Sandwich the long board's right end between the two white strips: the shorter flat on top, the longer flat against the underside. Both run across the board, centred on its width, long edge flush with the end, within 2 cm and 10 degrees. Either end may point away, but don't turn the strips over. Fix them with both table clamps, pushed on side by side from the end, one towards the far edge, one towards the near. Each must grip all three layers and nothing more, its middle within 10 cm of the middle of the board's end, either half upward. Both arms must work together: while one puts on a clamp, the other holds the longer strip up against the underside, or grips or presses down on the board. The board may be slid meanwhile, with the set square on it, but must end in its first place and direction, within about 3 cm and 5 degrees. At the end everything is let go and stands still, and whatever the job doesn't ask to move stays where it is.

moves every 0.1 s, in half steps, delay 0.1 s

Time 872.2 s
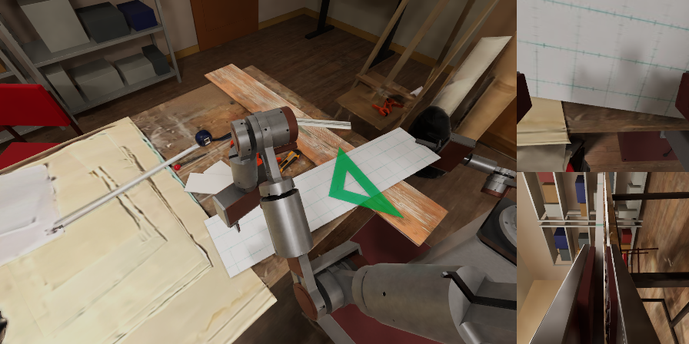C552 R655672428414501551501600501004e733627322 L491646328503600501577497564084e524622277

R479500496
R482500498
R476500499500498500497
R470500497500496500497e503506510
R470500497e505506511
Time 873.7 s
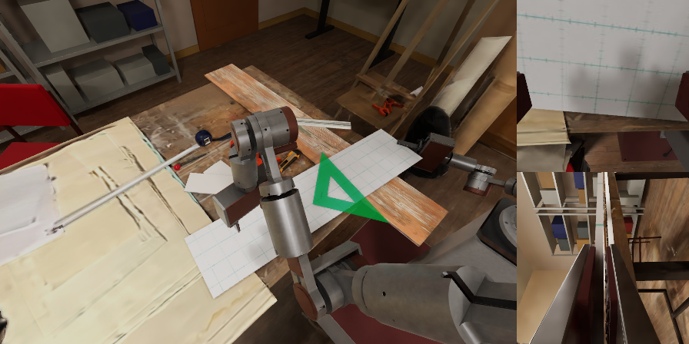C552 R637672426411501546501600500005e731630327 L491646328503600501577497564084e524622277

R472500497e500508514
R472500497500496500497
R472500497
R480500498
R494500499
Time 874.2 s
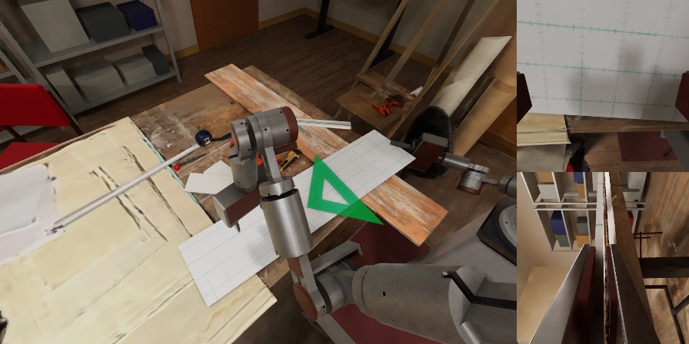C552 R630672426410501543501600500005e730631329 L491646328503600501577497564084e524622277

hold
R500500500500498500523
R498500500500498500523
R498500500502500500511
hold
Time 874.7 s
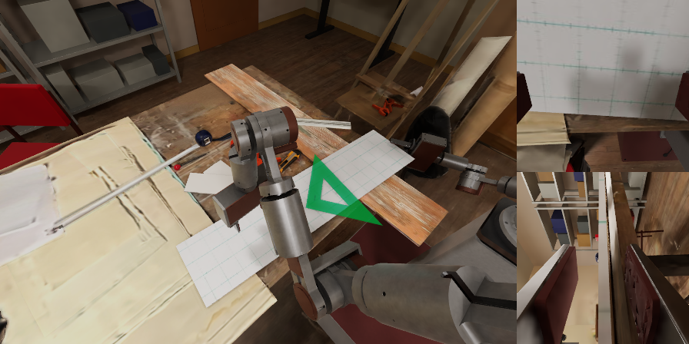C552 R629672425410501543501600500026e729631329 L491646328503600501577497564084e524622277

hold
hold
R511500507
R520498514
R524500515
R524500515e526504515
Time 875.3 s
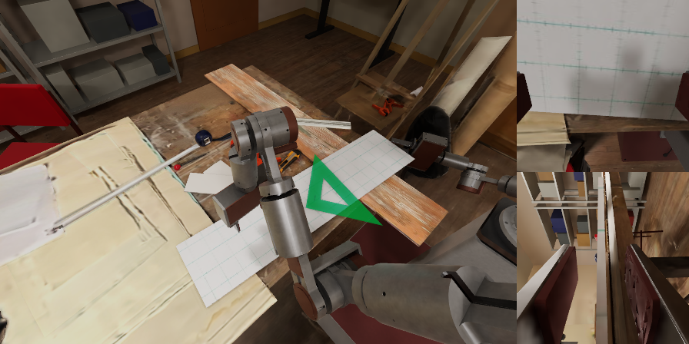C552 R632672427409501542501600500026e731632331 L491646328503600501577497564084e524622277

R524498517e526504515
R520500514
R511490509
R507476505
R504472502
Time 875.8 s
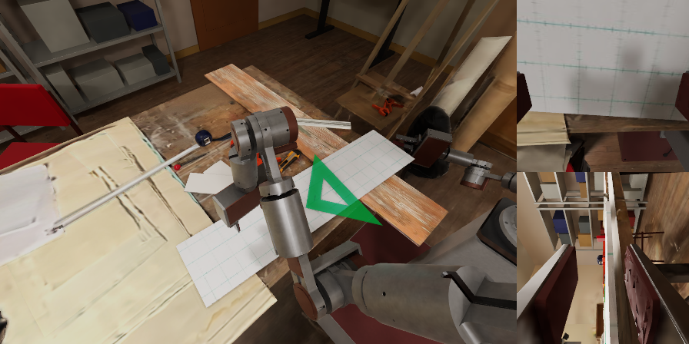C552 R636668430409500542500600500026e736632332 L491646328503600501577497564084e524622277

R506474503
R506474503
R504482502
R502480500
R500474500
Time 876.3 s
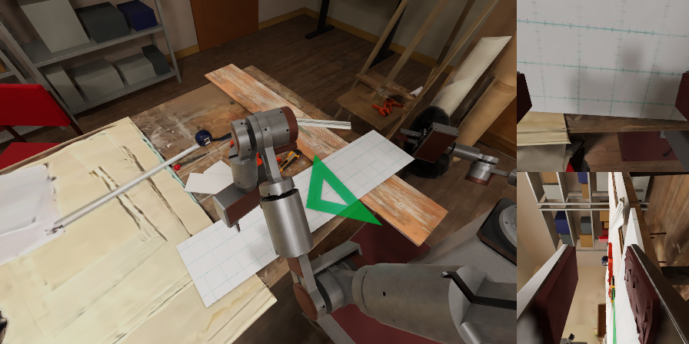C552 R637662431409500542500600500026e739631331 L491646328503600501577497564084e524622277

R500474500
R500474500
R500472500
R500476500
R500478500
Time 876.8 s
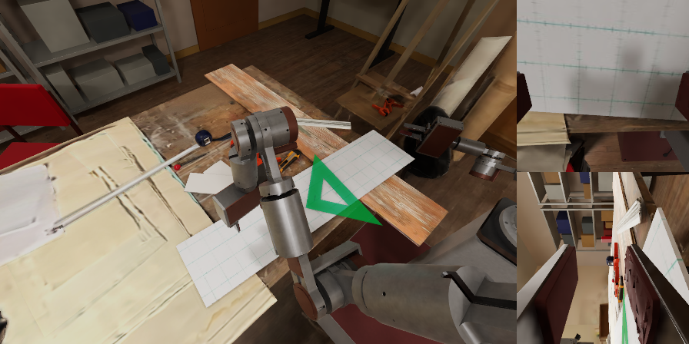C552 R637655431409500542500600500026e742630330 L491646328503600501577497564084e524622277

R500474500
R500472500
R502472500
R502472500
R500478500
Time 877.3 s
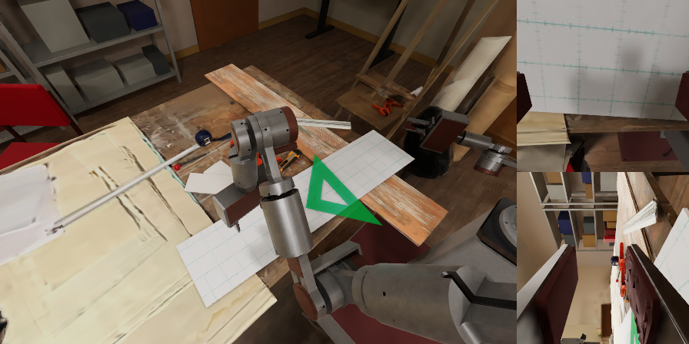C552 R637647431409500542500600500026e745629330 L491646328503600501577497564084e524622277

R500490500
hold
hold
hold
L499502508500498500500e498498504
L493508531500490500500e496490515
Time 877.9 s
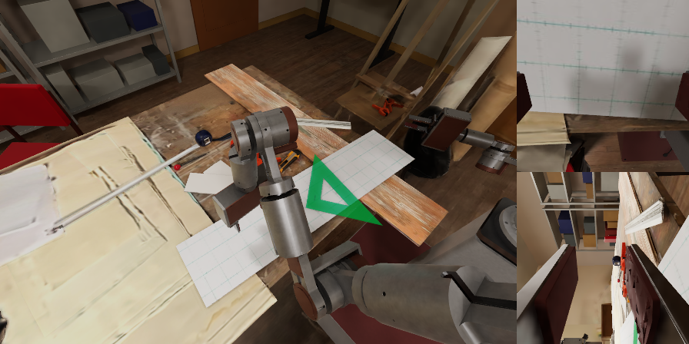C552 R637647431409500542500600500026e746629330 L491646329503600501575497566084e523620279

L487516560500478498500e489480529
L483522584500470498500e487472542
L481526601500464500500e483464550
L480530607498460500500e482458554
L480530605498456500500e482452558
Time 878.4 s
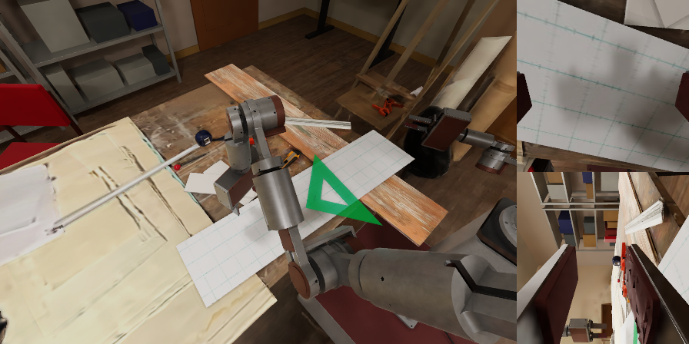C552 R637647431409500542500600500026e746629330 L486653350504600501554497584084e520614287

L479530599498456502500e484450556
L480530589498458504500e486450552
L480526575498460504500e489452546
L482522556498466504500e492458539
L484514540498474504500e495468529
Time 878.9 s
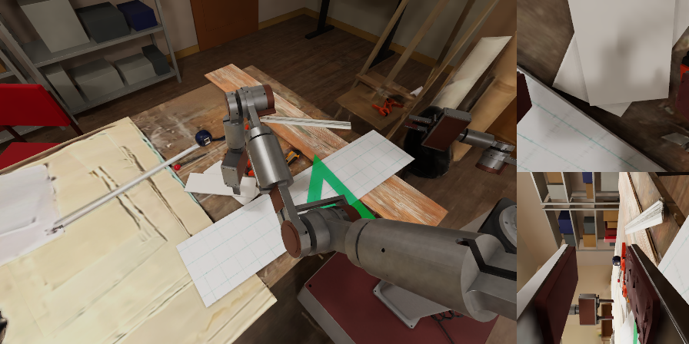C552 R637647431409500542500600500026e746629330 L481661371501600500517500599084e517603299

L491508523500484504500e496480517
L497502510e499494506
hold
hold
hold
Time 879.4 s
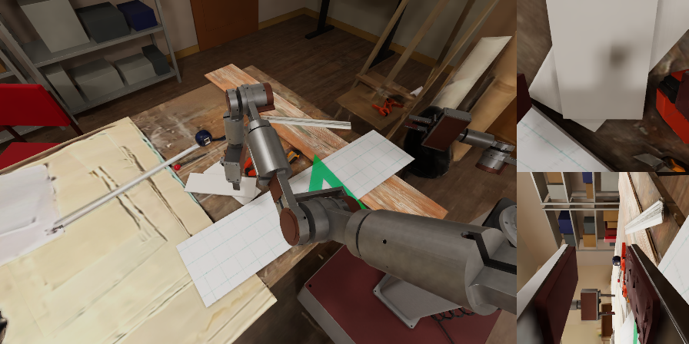C552 R637647431409500542500600500026e746629330 L480662374499600500510500599084e517600302

hold
L500508498
L500516498502500500500
L500518498
L500516498504500500500
L502514498
L502514498
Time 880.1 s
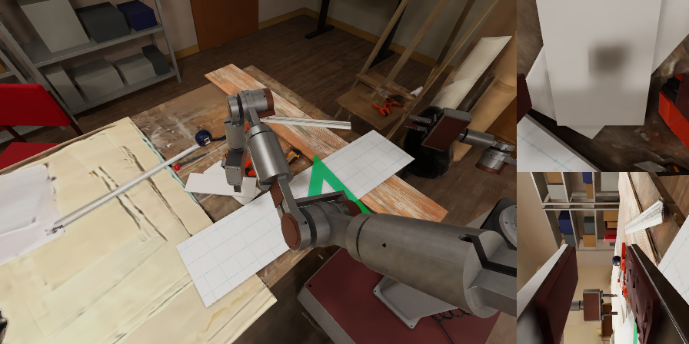C552 R637647431409500542500600500026e746629330 L481666374500600503510497599084e517602300

L500512498
L500508500502500500500
L500510500
L500510498
L500506500502500500500
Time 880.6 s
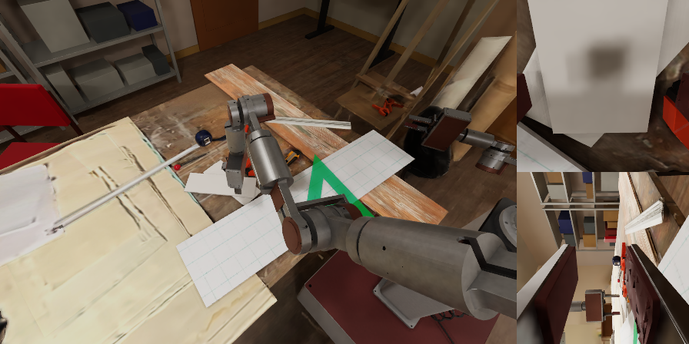C552 R637647431409500542500600500026e746629330 L481668374500600504510496599084e518603299

L500506498
L500506498
L500506500502500500500
L500506500e491502491
L500506498e491502491
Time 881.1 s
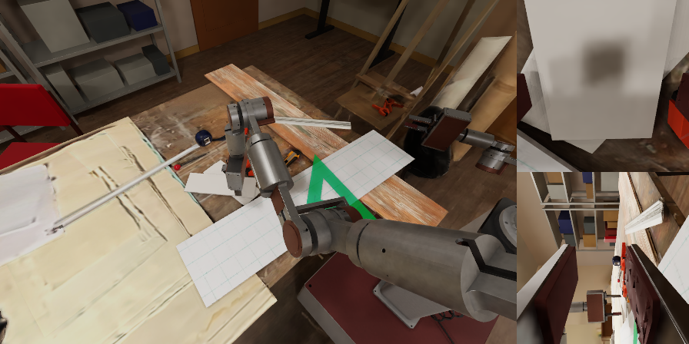C552 R637647431409500542500600500026e746629330 L481670374500600505510495599084e518604298

L498504498
L500504500
L500506500
L500506498502498500500
L500504498
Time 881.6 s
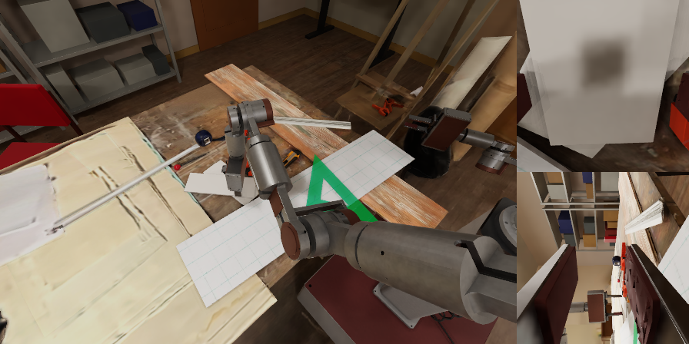C552 R637647431409500542500600500026e746629330 L481671374500600506510494599084e517605297

L500504498
L500504500
L500504500
hold
hold
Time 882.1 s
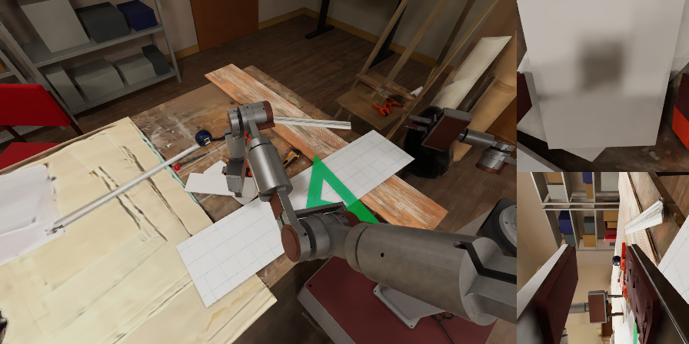C552 R637647431409500542500600500026e746629330 L481672374500600506510494599084e517605297

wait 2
L498506498
L495512494
L498512496
L500510500
L500504504
L501500506
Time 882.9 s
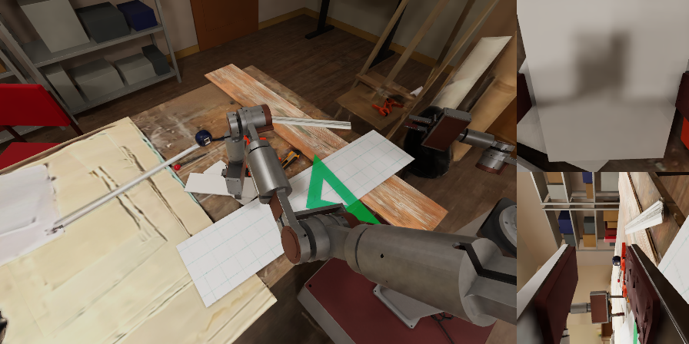C552 R637647431409500542500600500026e746629330 L480674373500600506509494599084e517606296

L499500508502498500500
L499500508
L499502508498498500500
L499502508494498501500
L500500500500500500500
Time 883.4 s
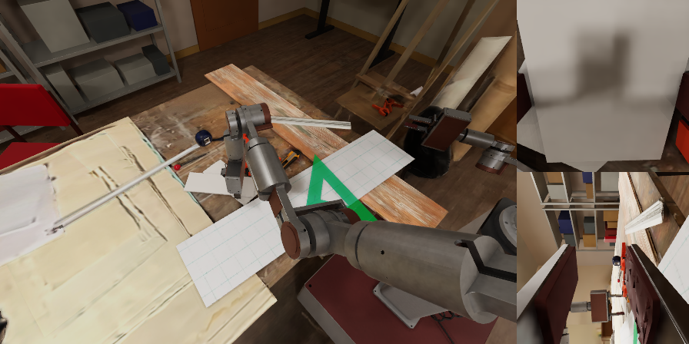C552 R637647431409500542500600500026e746629330 L479674374500600504508496600084e517604298

L500500500500500500500
L508510495
L503500492
L502498496e500504496
hold
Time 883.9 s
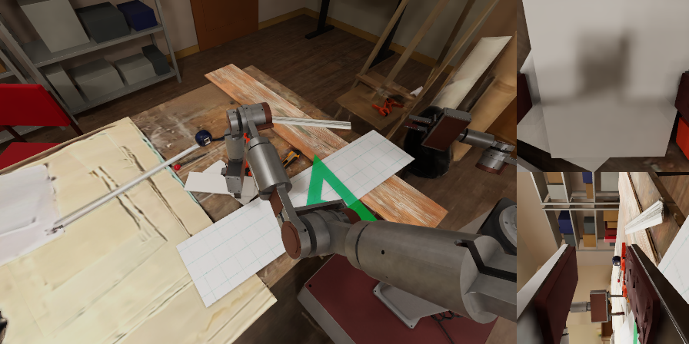C552 R637647431409500542500600500026e746629330 L480673374499600505508495600084e517605297

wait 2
L498498500506502499500
L498496502514504498500
L498500500510502499500
L500504500
L502502504
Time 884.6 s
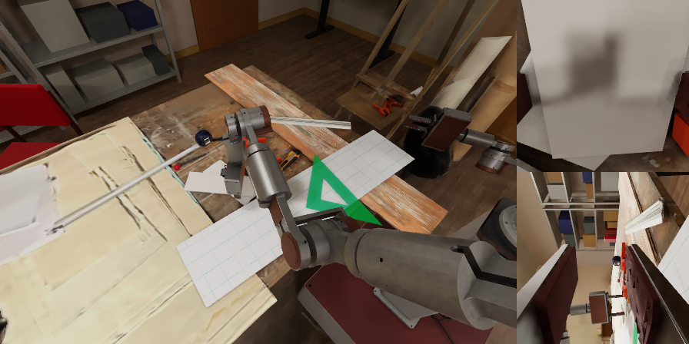C552 R637647431409500542500600500026e746629330 L479673374500599511509489599084e517607294

L500500504
L500500504
L501500506
L501500506
L500500504
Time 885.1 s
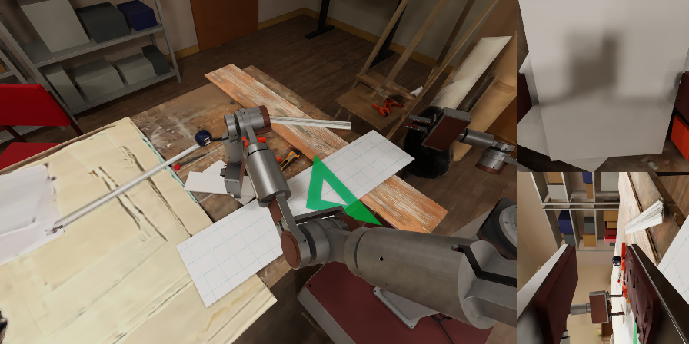C552 R637647431409500542500600500026e746629330 L479673374500599511508489599084e517607295

L500500504
L499500506500498498500
L499500506
hold
hold
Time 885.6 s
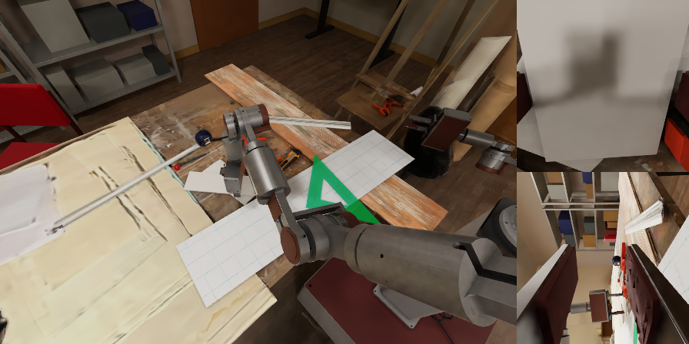C552 R637647431409500542500600500026e746629330 L479673375501599510508490599084e517606296

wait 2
L500500502
L500500504498502502500
L501500506
L500500504
L500500502498500500500
L500502504496498498500
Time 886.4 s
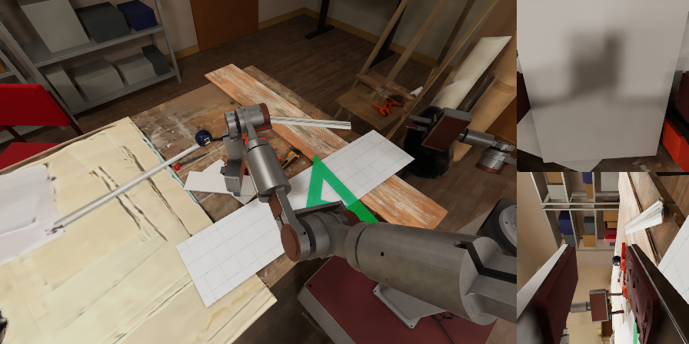C552 R637647431409500542500600500026e746629330 L479674376500600509508491599084e517605297

L500502504
hold
hold
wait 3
L500502502494500501500
L502504504490498501500
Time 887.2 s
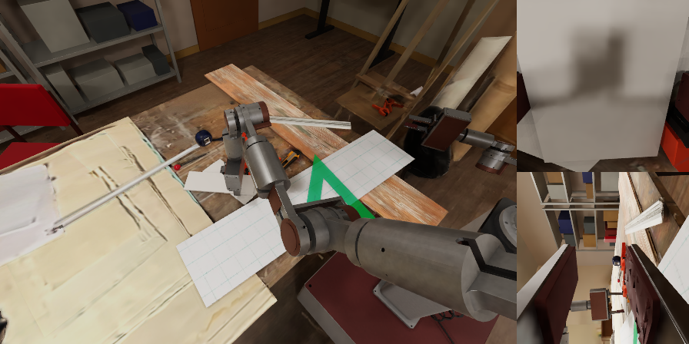C552 R637647431409500542500600500026e746629330 L479674377500600505508495600084e517601301

L502502504490498501500
L500502502490498501500
L500504502
L500506502
L500506500500500500481
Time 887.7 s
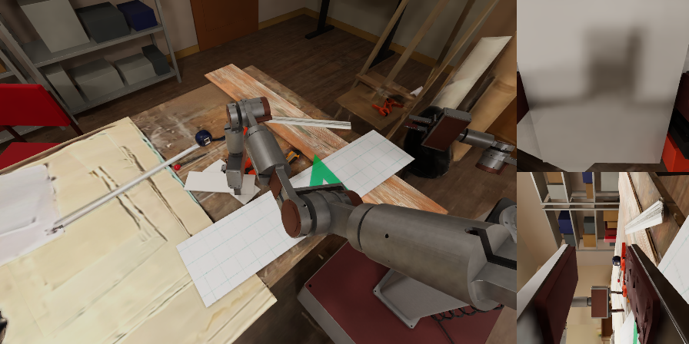C552 R637647431409500542500600500026e746629330 L479675377500600500506500600084e517597305

L500502500500500500481
L500502500500500500485
L500500500500500500485
L500500500500500500485
L500498500
L500496500
L500486498
L500476498
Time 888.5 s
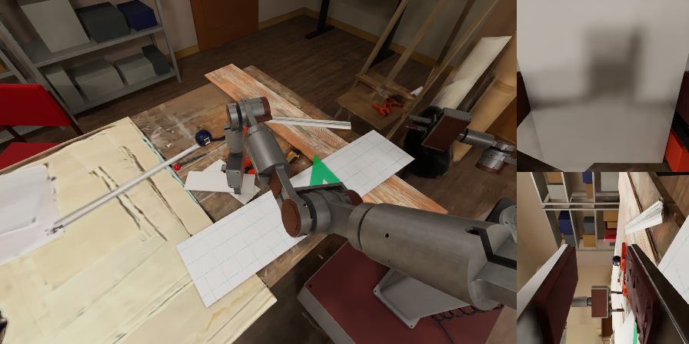C552 R637647431409500542500600500026e746629330 L480673378500600500507500600082e517597305

L500472500
L498478500e485494494
L498476500e485494492
L498472498
L500472500
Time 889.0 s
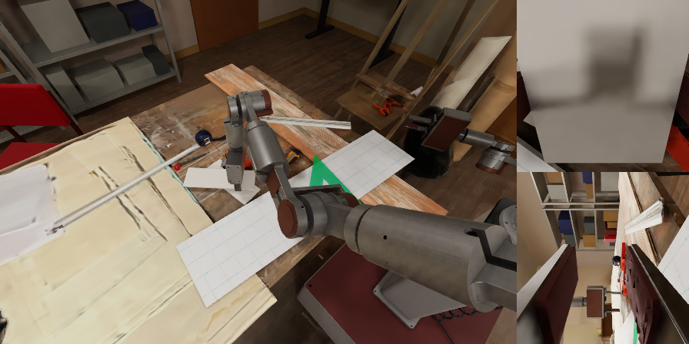C552 R637647431409500542500600500026e746629330 L480667378500600500507500600082e515596304

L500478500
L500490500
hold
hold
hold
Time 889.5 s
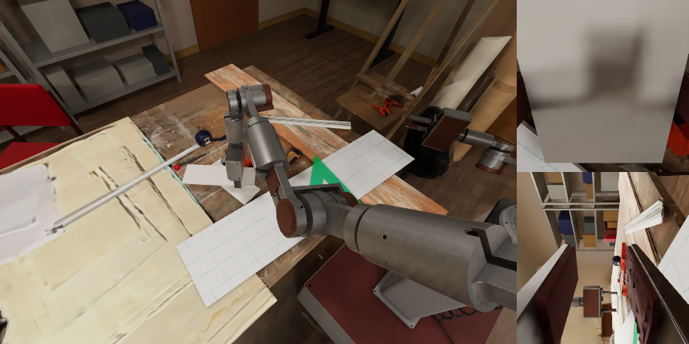C552 R637647431409500542500600500026e746629330 L480665378500600500507500600082e515595305

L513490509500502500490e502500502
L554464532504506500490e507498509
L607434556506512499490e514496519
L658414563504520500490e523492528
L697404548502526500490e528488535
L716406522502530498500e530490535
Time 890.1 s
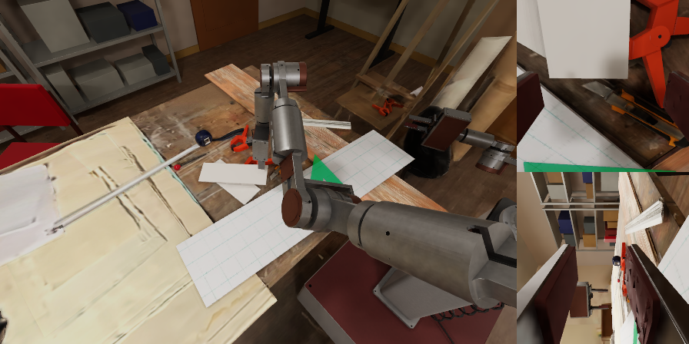C552 R637647431409500542500600500026e746629330 L517644390501600503521497598068e518594309

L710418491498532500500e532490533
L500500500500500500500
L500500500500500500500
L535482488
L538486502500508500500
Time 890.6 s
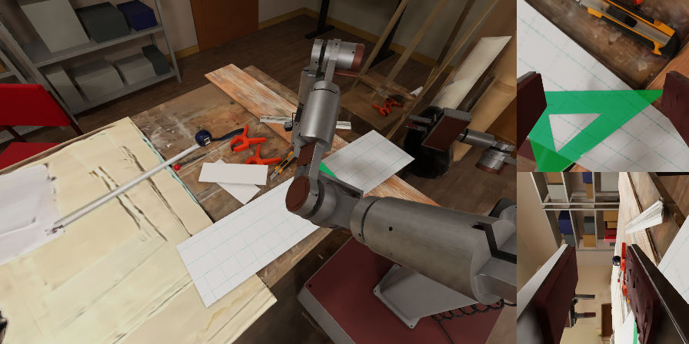C552 R637647431409500542500600500026e746629330 L535637390501600503530496595066e520592312

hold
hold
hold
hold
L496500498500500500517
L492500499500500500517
